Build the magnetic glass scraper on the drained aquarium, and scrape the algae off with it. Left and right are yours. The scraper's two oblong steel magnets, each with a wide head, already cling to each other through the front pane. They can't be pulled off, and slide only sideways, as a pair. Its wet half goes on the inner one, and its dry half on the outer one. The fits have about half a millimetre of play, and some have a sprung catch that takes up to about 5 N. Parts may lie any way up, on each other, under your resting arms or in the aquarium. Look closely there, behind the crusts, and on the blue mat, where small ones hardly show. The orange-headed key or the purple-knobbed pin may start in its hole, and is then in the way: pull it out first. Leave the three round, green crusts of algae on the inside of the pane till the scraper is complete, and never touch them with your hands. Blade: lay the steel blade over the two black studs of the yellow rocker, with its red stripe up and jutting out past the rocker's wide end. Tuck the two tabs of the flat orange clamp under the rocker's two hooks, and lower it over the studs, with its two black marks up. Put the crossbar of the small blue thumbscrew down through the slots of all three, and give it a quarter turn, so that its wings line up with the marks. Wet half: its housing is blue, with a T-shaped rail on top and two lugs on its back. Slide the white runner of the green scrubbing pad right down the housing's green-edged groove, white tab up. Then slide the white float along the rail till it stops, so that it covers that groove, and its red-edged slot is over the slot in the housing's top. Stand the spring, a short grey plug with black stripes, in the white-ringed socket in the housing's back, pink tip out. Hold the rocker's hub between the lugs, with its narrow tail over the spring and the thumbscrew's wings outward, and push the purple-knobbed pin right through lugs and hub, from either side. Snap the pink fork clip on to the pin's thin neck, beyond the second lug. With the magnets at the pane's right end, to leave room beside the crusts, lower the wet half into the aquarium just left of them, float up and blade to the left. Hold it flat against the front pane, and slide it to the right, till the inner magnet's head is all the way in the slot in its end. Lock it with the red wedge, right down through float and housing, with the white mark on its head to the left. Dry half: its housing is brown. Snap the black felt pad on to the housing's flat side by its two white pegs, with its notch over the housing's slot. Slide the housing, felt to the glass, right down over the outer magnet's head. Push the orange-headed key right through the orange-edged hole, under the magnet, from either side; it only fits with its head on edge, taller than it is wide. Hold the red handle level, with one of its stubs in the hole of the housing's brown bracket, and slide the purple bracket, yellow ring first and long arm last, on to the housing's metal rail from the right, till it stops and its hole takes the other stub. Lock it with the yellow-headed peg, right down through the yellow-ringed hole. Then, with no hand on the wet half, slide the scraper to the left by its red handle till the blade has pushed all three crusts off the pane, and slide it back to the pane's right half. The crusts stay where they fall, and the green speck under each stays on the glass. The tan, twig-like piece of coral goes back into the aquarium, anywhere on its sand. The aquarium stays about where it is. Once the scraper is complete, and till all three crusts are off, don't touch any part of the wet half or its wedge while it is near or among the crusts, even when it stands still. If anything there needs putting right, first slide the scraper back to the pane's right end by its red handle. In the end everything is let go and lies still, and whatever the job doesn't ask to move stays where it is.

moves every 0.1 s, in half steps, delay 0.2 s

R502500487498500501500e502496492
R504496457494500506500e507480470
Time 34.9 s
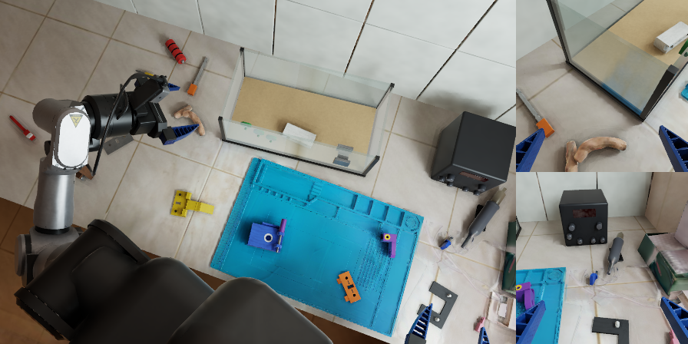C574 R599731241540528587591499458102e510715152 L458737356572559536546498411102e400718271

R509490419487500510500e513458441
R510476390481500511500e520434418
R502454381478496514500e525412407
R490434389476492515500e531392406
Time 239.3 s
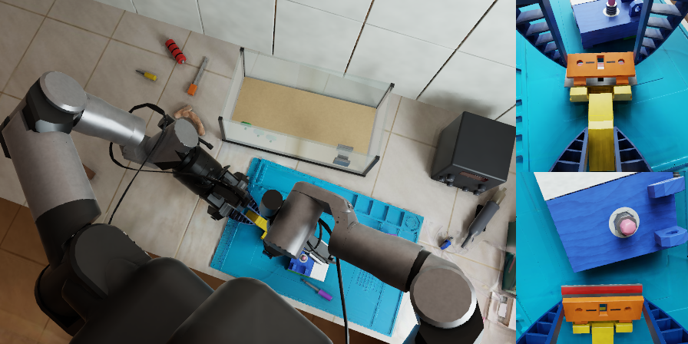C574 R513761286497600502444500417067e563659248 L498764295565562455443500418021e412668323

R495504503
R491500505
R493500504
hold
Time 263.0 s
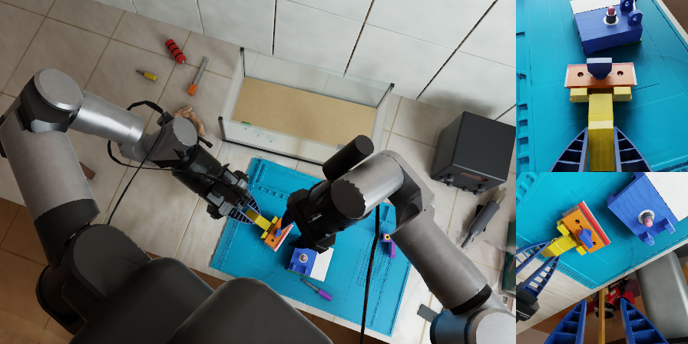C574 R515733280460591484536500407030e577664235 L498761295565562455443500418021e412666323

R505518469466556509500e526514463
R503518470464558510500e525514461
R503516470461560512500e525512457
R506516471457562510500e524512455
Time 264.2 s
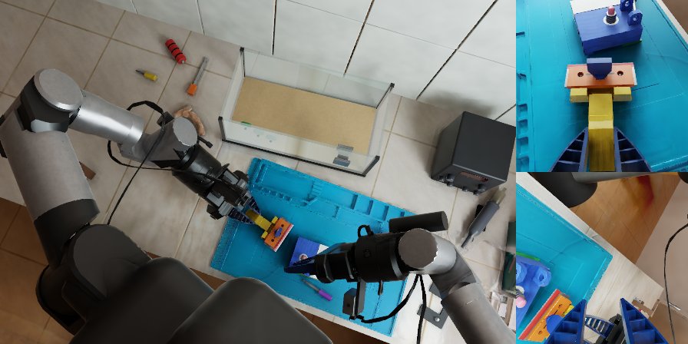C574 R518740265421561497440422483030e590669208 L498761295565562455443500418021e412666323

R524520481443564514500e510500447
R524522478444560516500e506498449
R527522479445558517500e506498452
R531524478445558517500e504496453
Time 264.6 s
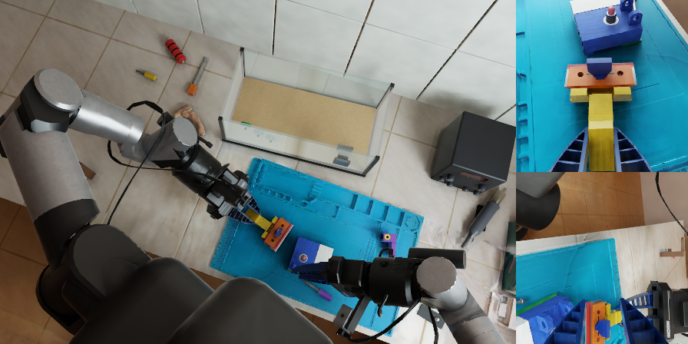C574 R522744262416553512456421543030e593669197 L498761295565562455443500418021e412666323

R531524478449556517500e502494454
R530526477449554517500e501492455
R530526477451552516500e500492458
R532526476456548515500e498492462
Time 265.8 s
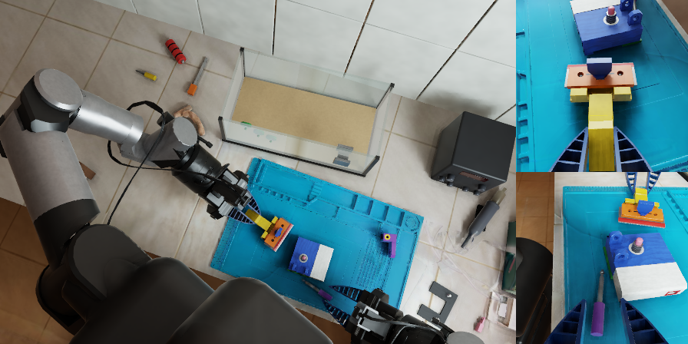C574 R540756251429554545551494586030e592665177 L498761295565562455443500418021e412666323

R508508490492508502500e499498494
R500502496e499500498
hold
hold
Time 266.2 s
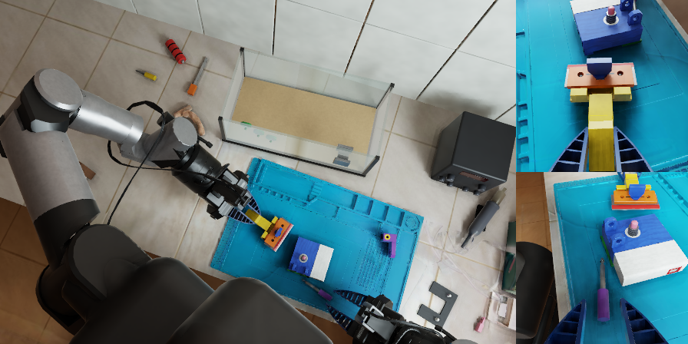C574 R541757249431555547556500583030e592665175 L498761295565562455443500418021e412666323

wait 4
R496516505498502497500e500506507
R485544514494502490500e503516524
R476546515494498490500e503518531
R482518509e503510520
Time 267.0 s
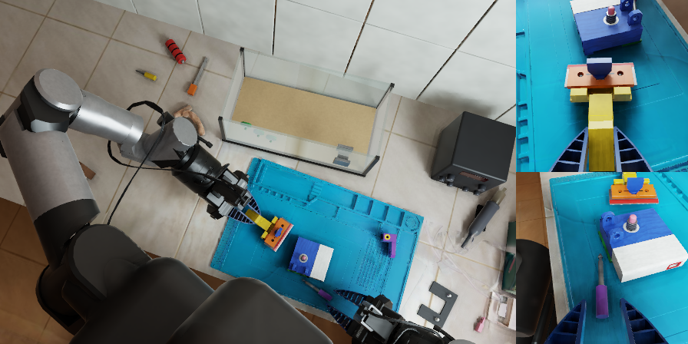C574 R541762250434559547558500582030e592665176 L498761295565562455443500418021e412666323

R494504501
hold
hold
hold
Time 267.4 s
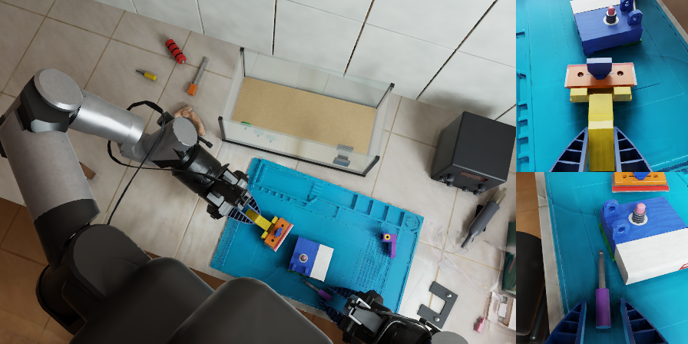C574 R539764252434560545556499583030e593667179 L498761295565562455443500418021e412666323

R500502500500500500470
R500504500500500500470
R500502500498500501484
R500502500498500501489
R500502500499500498490
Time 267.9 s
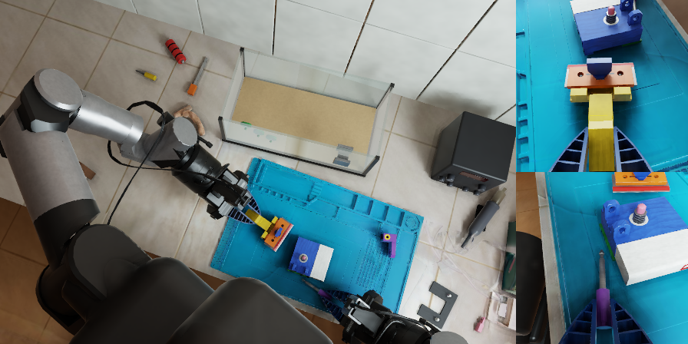C574 R539765252434560545556500583012e593667179 L498761295565562455443500418021e412666323

R500502500499500498490
hold
R501502497
R501502497
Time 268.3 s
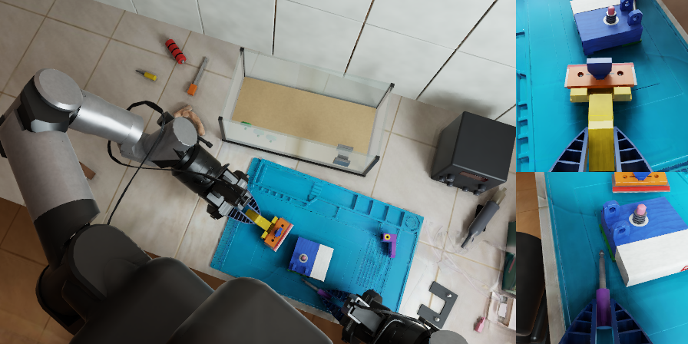C574 R538764252434560545556500583012e593667180 L498761295565562455443500418021e411665323

R502504499
R502504499
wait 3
L500466500
L500430500
L501448502
L500484500
hold
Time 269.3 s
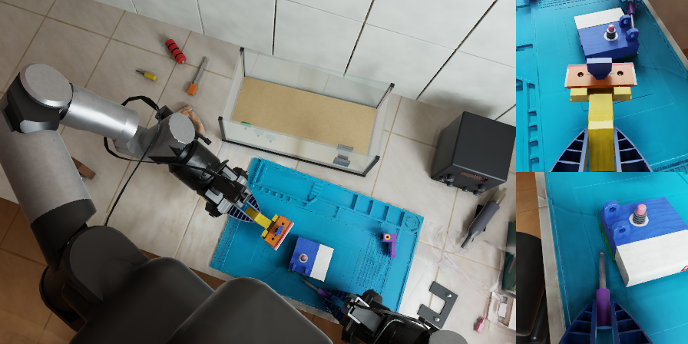C574 R538765252434560545556500583012e593667180 L499752295565562455444500417021e410660322

hold
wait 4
L506500499500504500490e507502503
L520496490501512497490e523508511
L541490479500526493490e548514520
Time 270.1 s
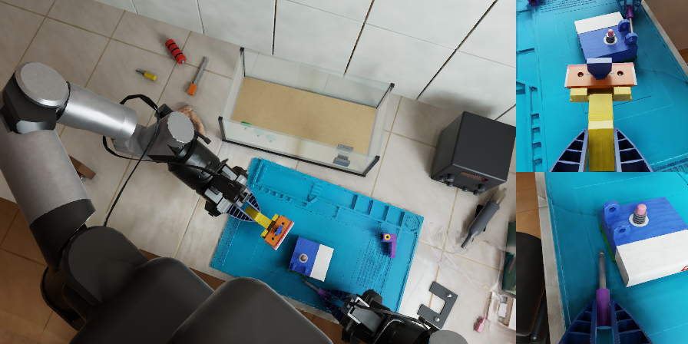C574 R538765252434560545556500583012e593667180 L498752295564562455443500418021e412660323

L557486470501540490490e575518527
L567482464503548489490e598516529
L568478458504556491490e618510524
L565476458507564493490e633502515
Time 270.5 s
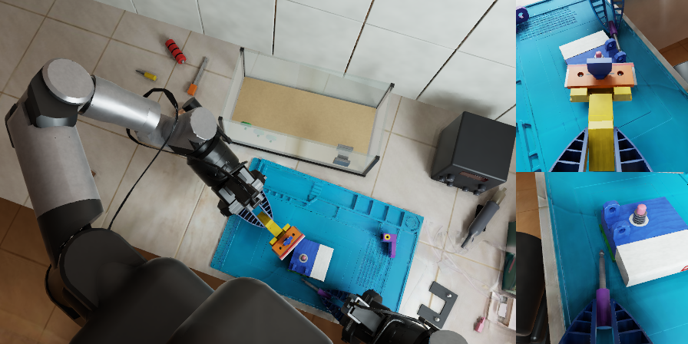C574 R538765252434560545556500583012e593667180 L508750289554558439424504436021e425662326

L562474460513568494490e644490501
L556470461518568498490e648478485
L548468468521566504490e643470469
L541466475522560505490e633464454
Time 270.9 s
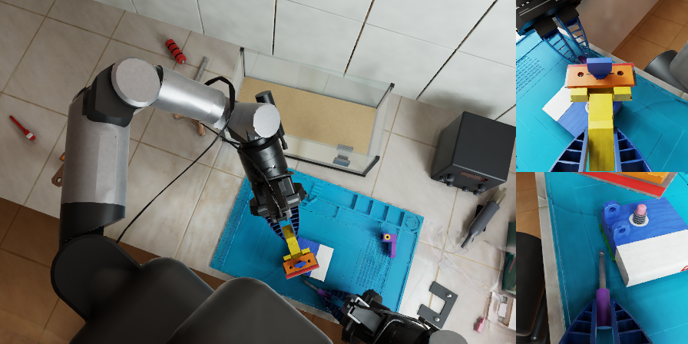C574 R538765252434560545556500583012e593667180 L520744280522563425403509480021e452660327

L535466481525554506490e618462444
L527468486526548508490e600464441
L522472489523538507490e579470442
L516478495519526507490e556478454
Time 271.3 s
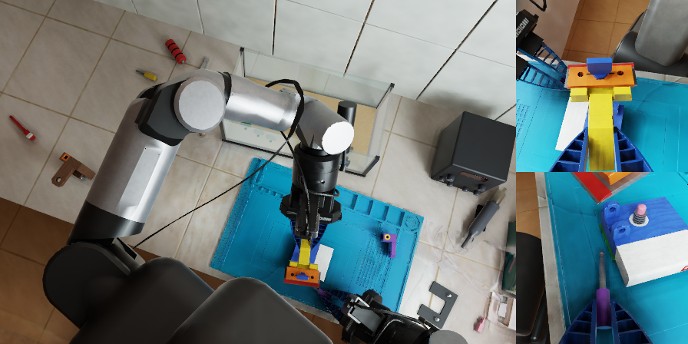C574 R538765252434560545556500583012e593667180 L526737276488575435402504522021e475654318

L511486498512516504490e533488470
L505494497504506500490e513494487
hold
hold
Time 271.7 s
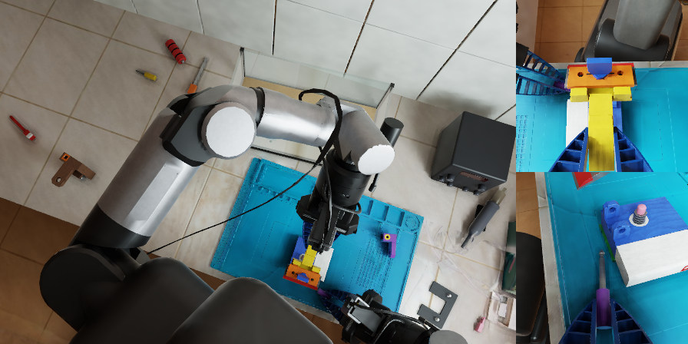C574 R538765252434560545556500583012e593667180 L528734275478580444406498534021e484650311

hold
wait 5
L496534490e506520499
L486596466e512550497
L475612452e516558495
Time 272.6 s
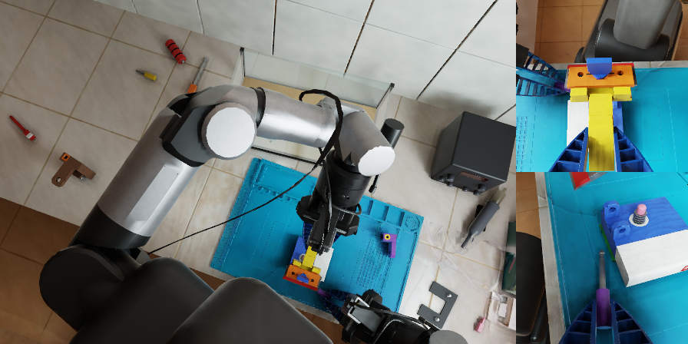C574 R538765252434560545556500583012e593667180 L529736275480580444406500533021e485652311

L478560469e510534496
L493514493
hold
hold
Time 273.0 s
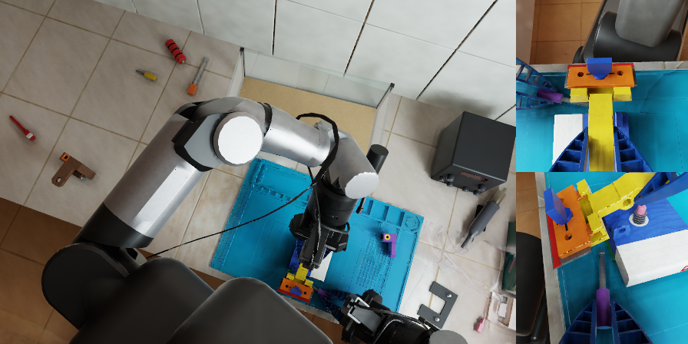C574 R538765252434560545556500583012e593666180 L526750269479580444406499534021e486658310

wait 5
R503470498
R504440500
R521444511504488502490
R534466517504476507490
R530486519504486502490
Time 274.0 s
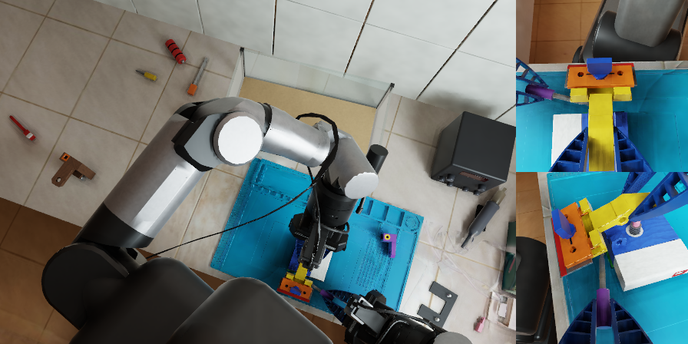C574 R539757251431560542553501585012e593663180 L526750269478580444406499534021e486658311

R526494519504488502490
R524496513502484508490
R530498519503486505490
R521500515504490502490
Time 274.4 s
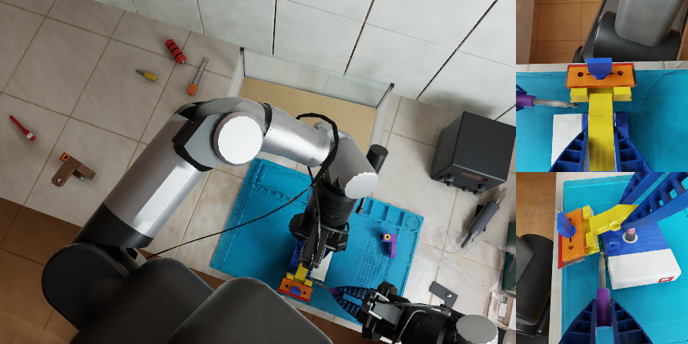C574 R545755254424556534542501591012e593664185 L526750269479580444406499534021e486658311

R508502514503492501490
R497506511
R495506510501496502490
R495506508
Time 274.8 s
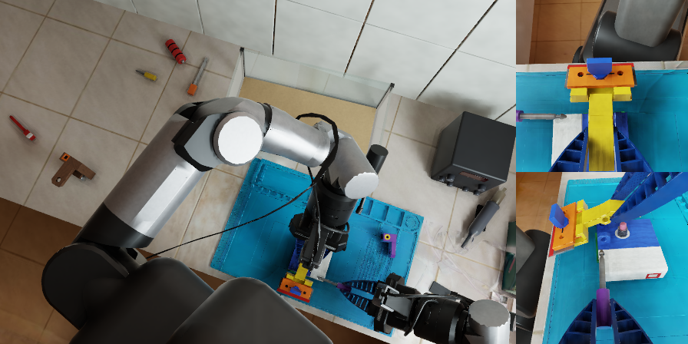C574 R548756256422555530537501593012e593667190 L526750269478580444406499534021e486658311

R495506508501496502490
R494506509
R495504508501496502490
R498502504
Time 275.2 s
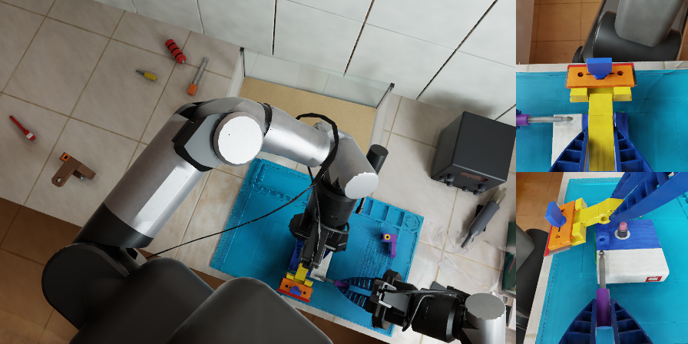C574 R547757257421554529534501594012e593669192 L526750269478580444406499534021e486658311

hold
hold
hold
hold
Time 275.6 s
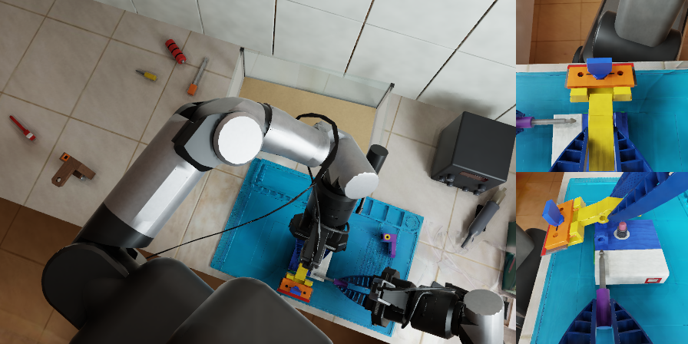C574 R546758258420554528533500594012e593670194 L526750269478580444406499534021e486658311

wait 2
L499506498e502504499
L495516499e498510501
L493520500e498510504
L495512499e498506501
L496504500
hold
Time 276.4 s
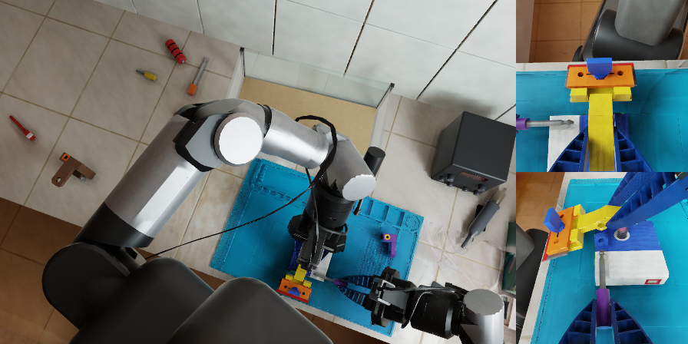C574 R546758258420553528533500594012e593670194 L525753268479580444406499534021e486659311

hold
L500500504
L500500504
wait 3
L498504501
L498508501
L500510500
L500510500
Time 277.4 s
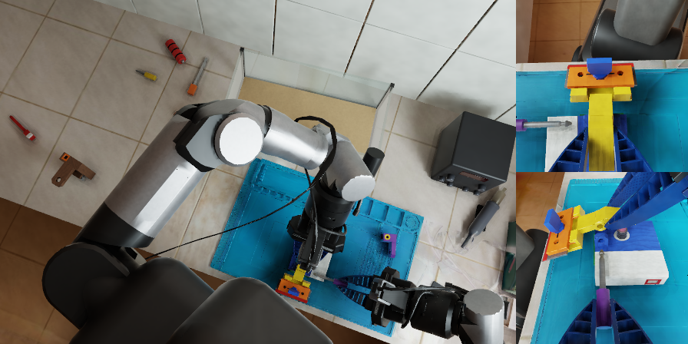C574 R546758258420553528533500594012e593670194 L525753269479580444406499534021e486660311

L500510500e494518506
L500510500e493520507
L502508496
L502508499
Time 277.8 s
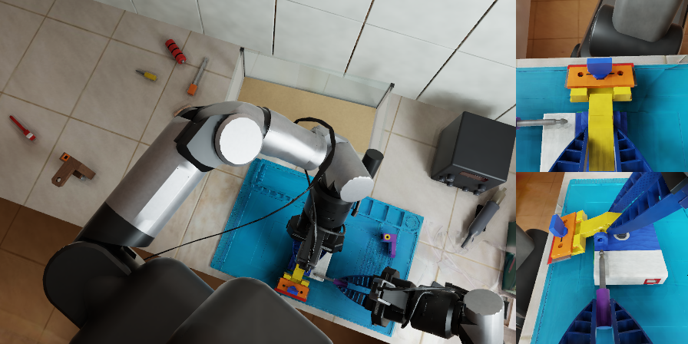C574 R546758258420553528533500594012e593670194 L524756269478580444406498534021e486662311

L502508499
L501506497
hold
hold
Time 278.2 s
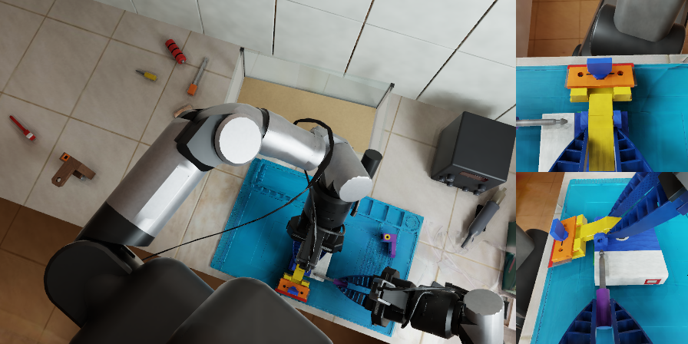C574 R546758258420553528533500594012e593670194 L525757269478580444406498534021e486664311

hold
L501502497
L500502496
L500502496
L500500500
hold
hold
hold
L499500498
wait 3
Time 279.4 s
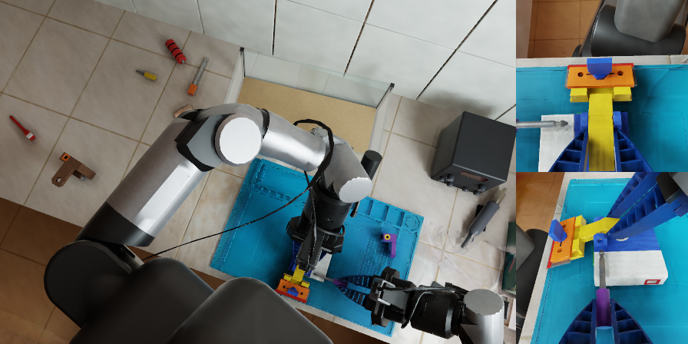C574 R546758258420553528533500594012e593670194 L525757268479580444406499534021e486664311

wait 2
R494498501e501498497
R485498502499500498490e501494497
R482498502e502492499
R491498501e502492499
hold
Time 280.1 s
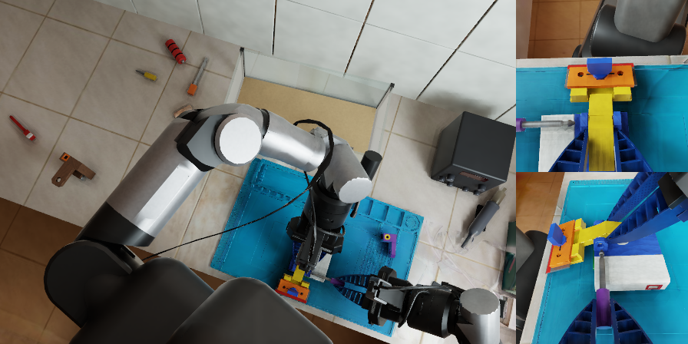C574 R544758258420554528533501594012e593670194 L525757268479580444406499534021e486664311

hold
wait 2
R498500501
R492500502
R490500504
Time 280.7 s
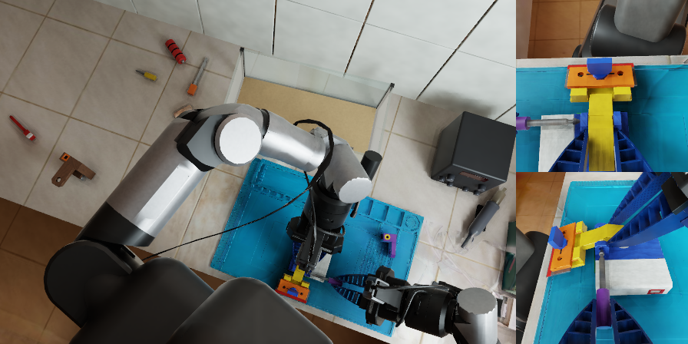C574 R543758258421554528533501594012e593670194 L525757268479580444406499534021e486664311

R492500502
R492500502
R488500503
R486500504
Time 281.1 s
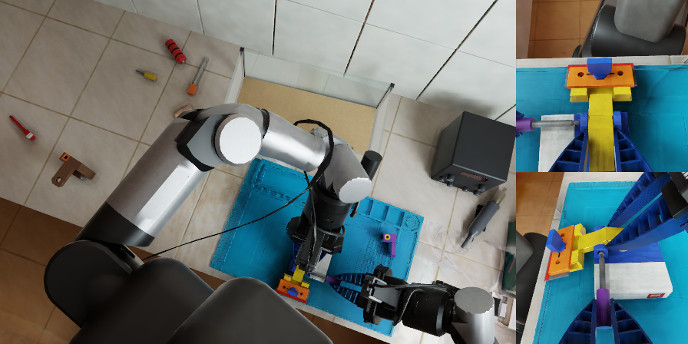C574 R542758259421554528534501594012e593670194 L525757268479580444406499534021e486664311

R490500504
R490500504
R488500503
R486500504
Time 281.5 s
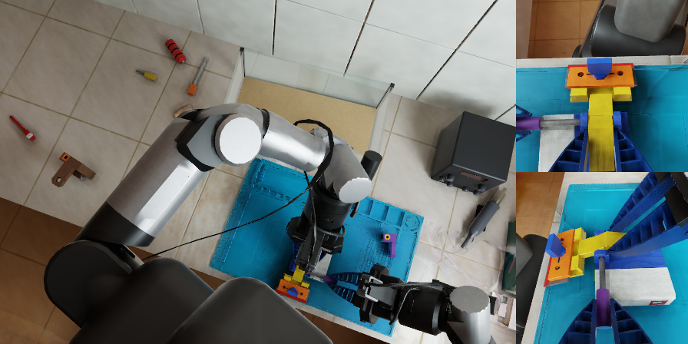C574 R541758260421554528534501594012e593670194 L525757268478580444406499534021e486664311

R489500505
R487500506
R486500504
R484500505
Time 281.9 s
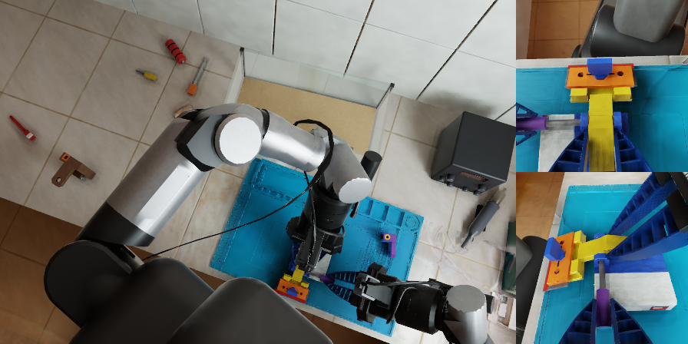C574 R539758260421554528534501594012e593669195 L524757268478580444406499534021e486664311

R489500505
R489500505
R487500506e501492509
R484500505e500492512
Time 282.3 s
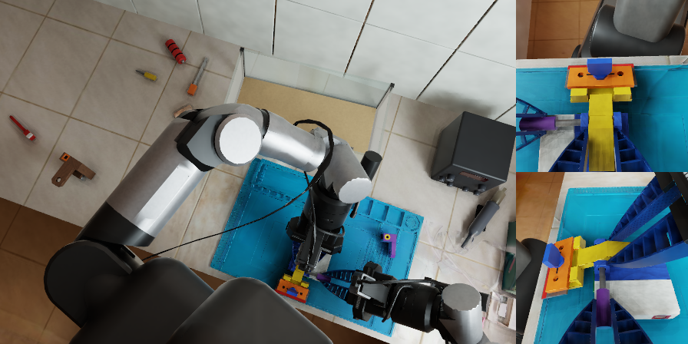C574 R537758261421554528534501594012e593669195 L524757268478580444406499534021e486664311

R490500504
R490500504
R486500504
R484500505
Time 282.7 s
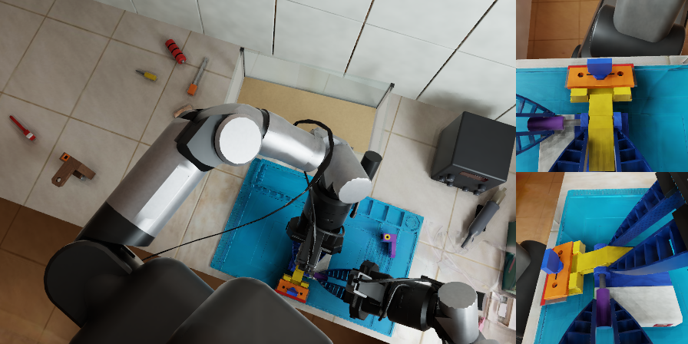C574 R535758261421554528534501594012e593669197 L524757268478580444406499534021e486664311

R500500500
R500500500
hold
hold
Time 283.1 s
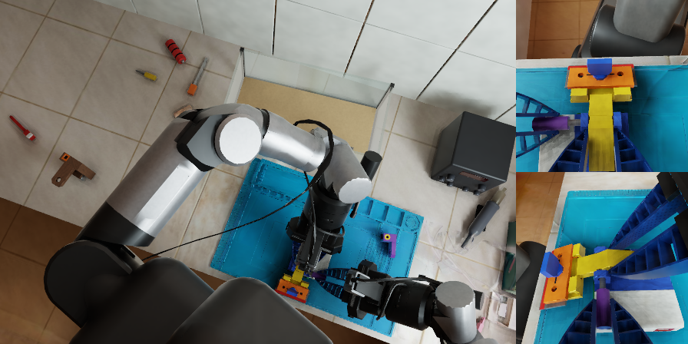C574 R535758262421554528533501594012e593669197 L524757268478580444406499534021e486664311

hold
R494500501
R490500504
R490500504
R489500505
R486498504
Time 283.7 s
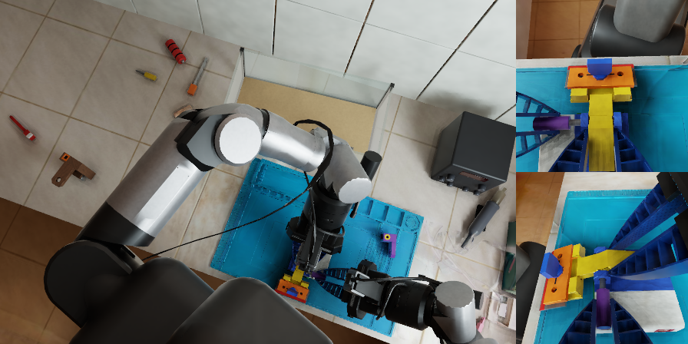C574 R534758262421554528534501594012e593669197 L524757268478580444406498534021e486664311

R486500504
R486500504 L502500499500498500490
R486498504
R488498503
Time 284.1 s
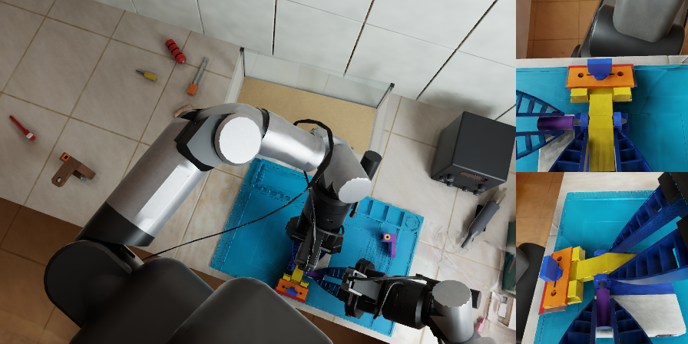C574 R533758262421554528534501594012e593669197 L524757268478580444406498534021e485664311

R494498501 Le493508504
R496498500 Le493508504
R496498500
R496498500
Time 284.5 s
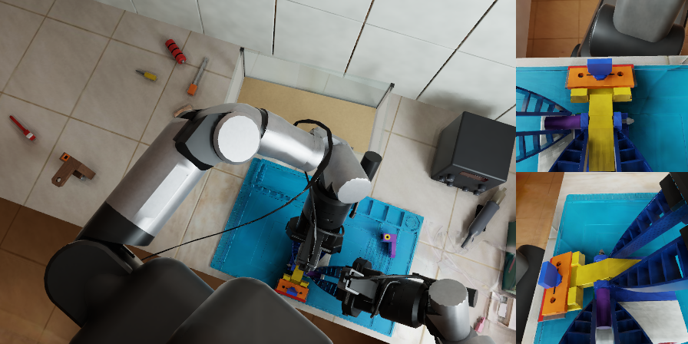C574 R532758263421554528534501594012e593669198 L524757268478580444406498534021e485664312

R496498500
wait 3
R497500499500500500516
R497500499500500500516
R498500501500500500512
hold
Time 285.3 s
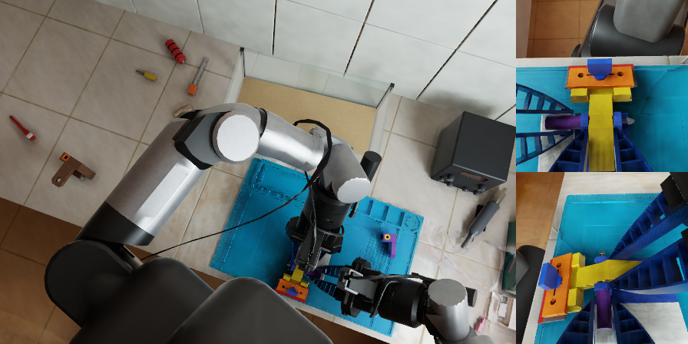C574 R531757263421554528533501594025e593669198 L524757268478580444406498534021e485665312

hold
hold
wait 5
L500500500500498500514
L500500500500498500508
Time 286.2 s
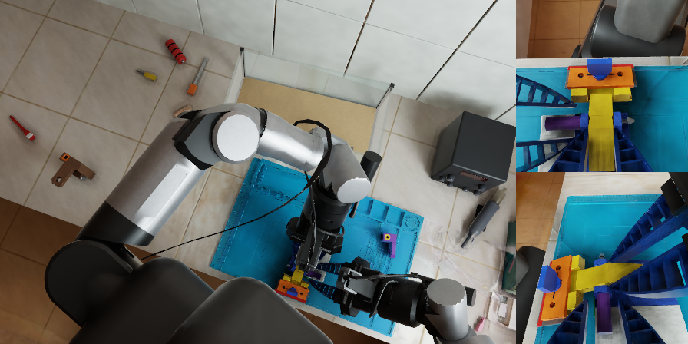C574 R531757263421554528533501594026e593669198 L524757268479580444406498533021e485665312

L500500500500500500505
hold
hold
hold
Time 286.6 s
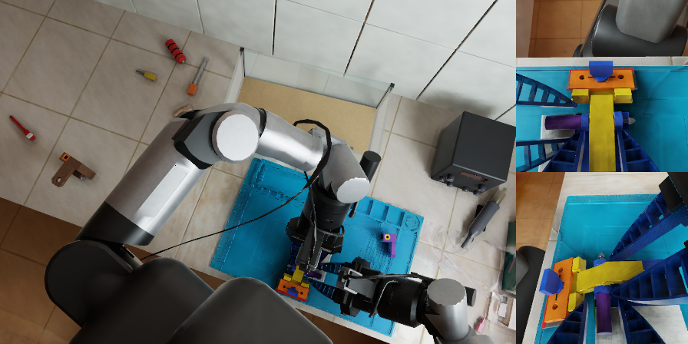C574 R531757263421554528533501594026e593669198 L525757268479580444405498533028e484664312

L505460511
L509422523
L513442518
L505482504
hold
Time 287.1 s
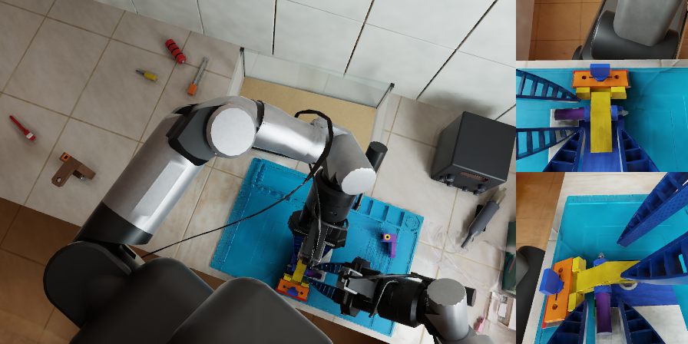C574 R531757263421554528533501594026e593669198 L526748271479580444406499533028e484660313

hold
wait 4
R521470492
R542440484
R547418485
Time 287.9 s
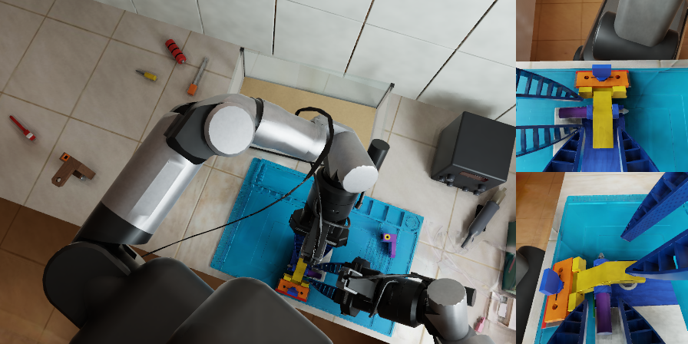C574 R532755262421554528533501594026e593666196 L526747271479580444406498533028e484659313

R540408489
R539402490
R539398490
R537398491
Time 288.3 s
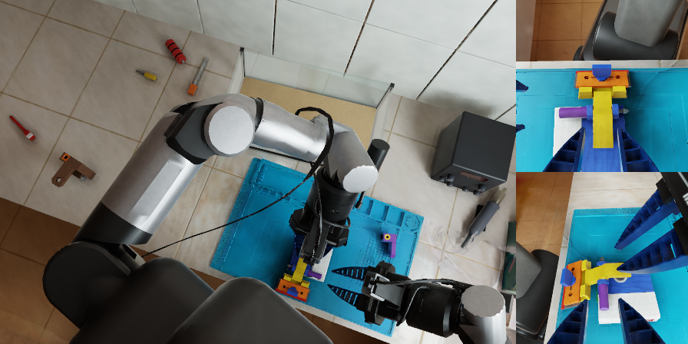C574 R542738259421554528534502594026e593654190 L526747271479580444406498533028e484659313

R538400489
R524442493
R509484499
hold
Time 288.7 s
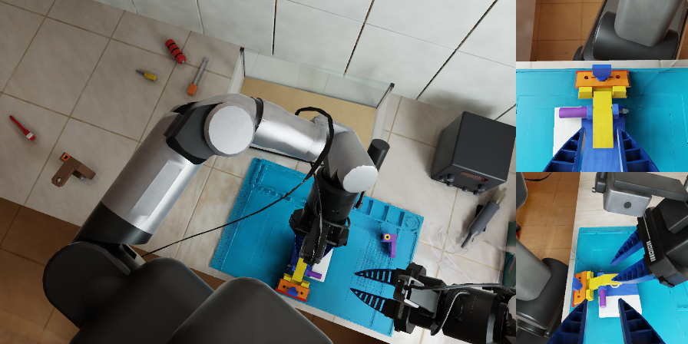C574 R549719258421554528534500594026e592643185 L526747271479580444406498533028e484659313

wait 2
Re500500500
R497502499502498499500e500500500
R497504499503496498500e500502500
R495508499507494496500e501504502
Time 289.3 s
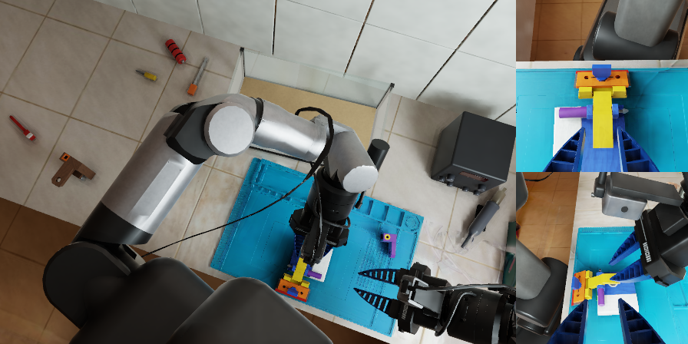C574 R549720257421555528533500594026e592642185 L526747271479580444406498533028e484659313

R495510499510492496500e501506502
R493512497511488495500e502510503
R493514500513486494500e502512503
R491514501515486493500e504512502
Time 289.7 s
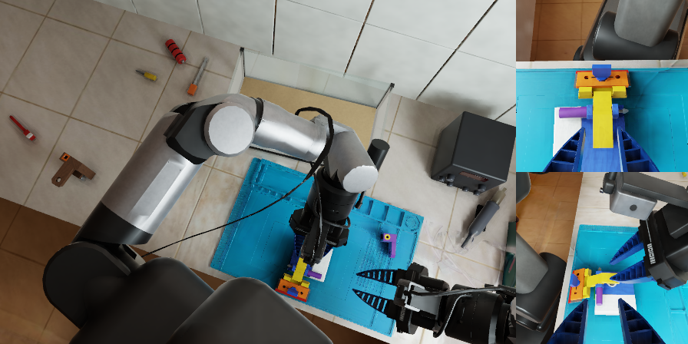C574 R548722257421555527527493596026e592643185 L526747271479580444406498533028e484659313

R493518500518486491500e503512501
R490518499521482492500e503514501
R490518499521480492500e504518502
R489520502524480493500e504518502
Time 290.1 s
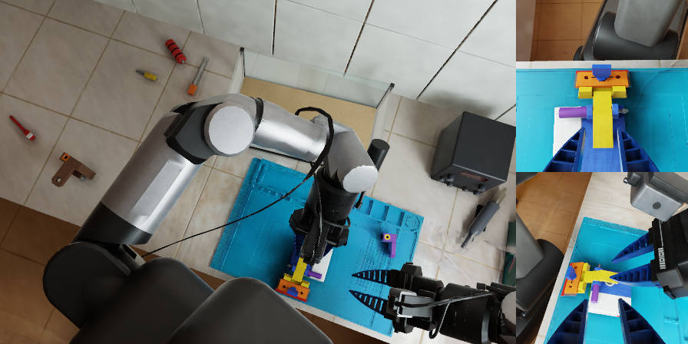C574 R547725257422557525515478596026e592646185 L526747271479580444406498533028e484659313

R488522503527478491500e504518502
R487524501527476491500e503520501
R485522502529476489500e503522501
R488524503530476488500e503522498
